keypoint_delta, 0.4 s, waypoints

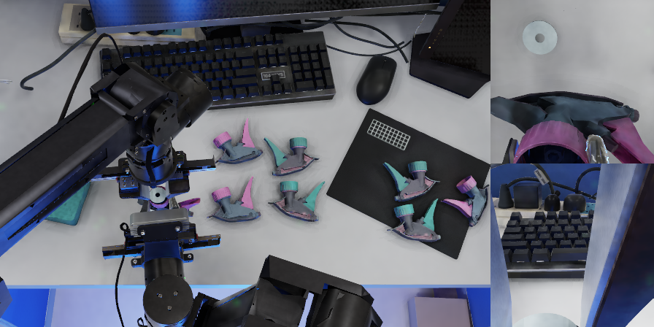R -76 768 307, -14 2 99, 99 -1 14, 31. L -78 743 309, 0 100 -1, 99 1 13, 24. Camera 870, 6 90 44, 100 -7 0

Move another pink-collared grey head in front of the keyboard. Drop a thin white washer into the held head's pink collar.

R500499500513501501486501498 L500500500516499505487500501
